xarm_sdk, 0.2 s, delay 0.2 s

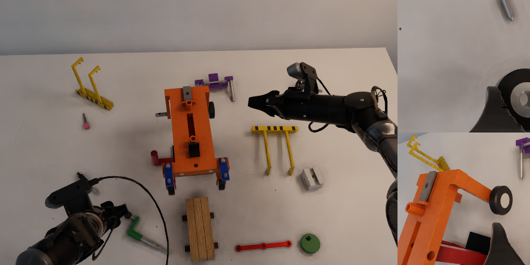R 506 -123 159, 46 75 -47, 33 -64 -70, 31. L 283 234 58, 45 11 -89, 39 -92 8, 43. Camera 15 26 813, 54 -2 -84, -3 -100 0
right.set_servo_cartesian([505.9, -123.2, 159.2, -123.9, -33.1, -11.4])
right.set_gripper_position(261)
left.set_servo_cartesian([283.1, 234.4, 58.4, 174.6, -27.3, 25.5])
left.set_gripper_position(366)

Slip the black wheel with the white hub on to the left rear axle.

right.set_servo_cartesian([529.5, -109.1, 147.7, -124.3, -34.4, -8.3])
left.set_servo_cartesian([315.7, 221.8, 94.2, 165.0, -20.3, 37.3])
left.set_gripper_position(0)
